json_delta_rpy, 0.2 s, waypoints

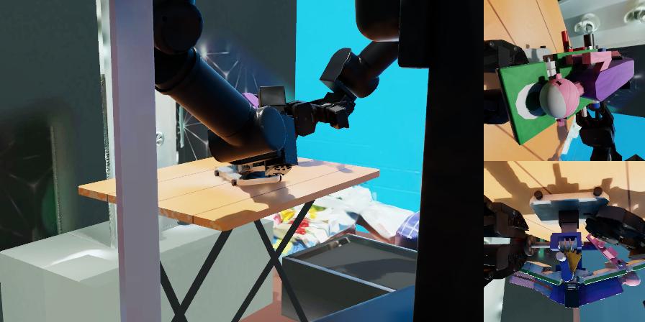R 441 -40 86, 22 94 -25, 6 24 97, 9. L 323 33 31, 81 -44 -40, -47 -88 0, 20. Camera -696 858 311, 78 -60 -20, -61 -79 0

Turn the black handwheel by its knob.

{"right": {"position": {"x": 1.7, "y": 1.1, "z": 3.0}, "rotation": {"roll": 0.5, "pitch": -0.1, "yaw": -0.1}, "grip": 0.00}, "left": {"position": {"x": -4.8, "y": 2.9, "z": -6.8}, "rotation": {"roll": 1.0, "pitch": 0.9, "yaw": -0.1}, "grip": 0.24}}
